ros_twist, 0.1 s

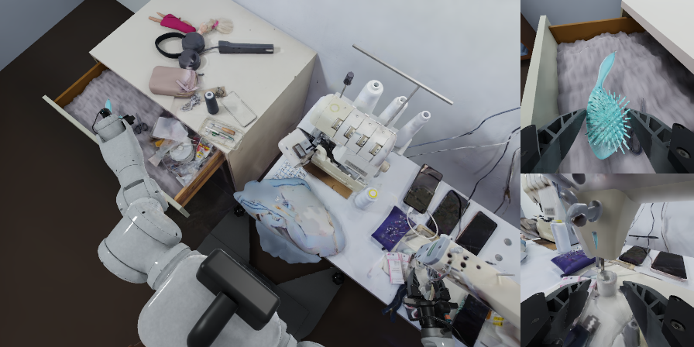R 401 -403 39, 80 52 -30, 54 -84 0, 49. L 189 788 -103, 18 59 -79, 96 -29 0, 59. Camera 94 -16 1044, 24 19 -95, 62 -78 0

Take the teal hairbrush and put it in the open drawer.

right_twist: {linear: {x: 0.019, y: 0.009, z: -0.015}, angular: {x: 0.00, y: 0.00, z: 0.00}}
right_gripper: {position: 0.050}
left_twist: {linear: {x: 0.001, y: -0.003, z: -0.023}, angular: {x: 0.00, y: 0.00, z: 0.00}}
left_gripper: {position: 0.018}
